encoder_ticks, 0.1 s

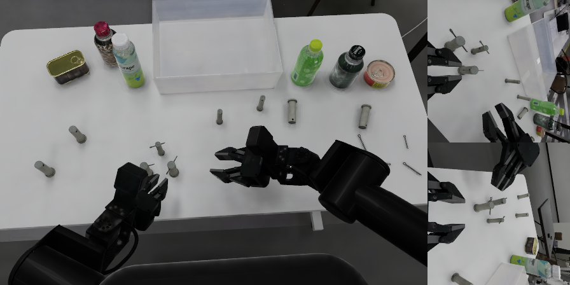R joints -28 -41 62 -94 -33 14 28, 399 -2 79, 19 84 -51, 96 -26 -8, 36. L joints 25 23 -13 -133 11 49 -2, 350 135 87, 69 -34 -64, -44 -90 0, 15. Camera 143 11 846, 38 0 -93, 1 -100 0
1725,1577,2750,975,1673,2202,2361,36,2334,2305,1899,531,2176,2609,2022,15

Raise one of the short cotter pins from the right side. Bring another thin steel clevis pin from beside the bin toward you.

1724,1495,2712,912,1589,2316,2334,37,2320,2286,1892,506,2176,2652,2047,16
